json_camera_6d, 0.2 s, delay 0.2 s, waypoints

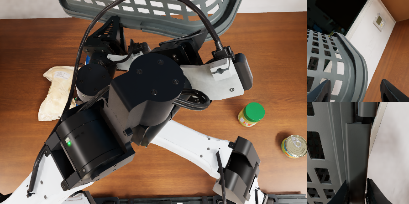R -82 -172 560, 22 -93 28, 30 34 89, 18. L 90 -89 410, 61 -64 46, 47 76 44, 50. Camera 895, -1 -36 -93
{"right": {"position": [-0.082, -0.172, 0.560], "rotation": [0.927, 0.114, -0.357, 0.300, 0.344, 0.890], "gripper": 0.018}, "left": {"position": [0.090, -0.089, 0.410], "rotation": [0.634, 0.047, -0.772, 0.474, 0.765, 0.436], "gripper": 0.050}}

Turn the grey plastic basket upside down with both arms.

{"right": {"position": [-0.040, -0.100, 0.629], "rotation": [0.993, -0.024, -0.118, 0.118, 0.390, 0.913], "gripper": 0.000}, "left": {"position": [-0.027, -0.062, 0.421], "rotation": [0.322, -0.489, -0.811, 0.786, 0.616, -0.059], "gripper": 0.050}}
